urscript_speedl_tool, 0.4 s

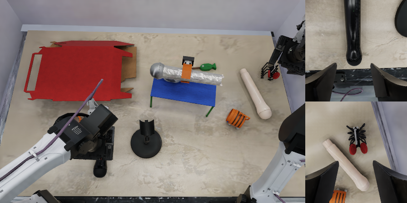R 496 727 478, 17 87 47, 93 3 -38, 70. L -155 765 155, 1 98 20, 100 0 -4, 65. Camera 862, 3 91 41, 100 -3 0

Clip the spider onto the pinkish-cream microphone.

speedl(in_tool([0.000, 0.000, 0.000, 0.00, 0.00, -0.01]), a=5) # right
rq_move(47) # right
speedl(in_tool([0.003, 0.003, 0.001, -0.01, 0.01, 0.00]), a=5) # left
rq_move(61) # left
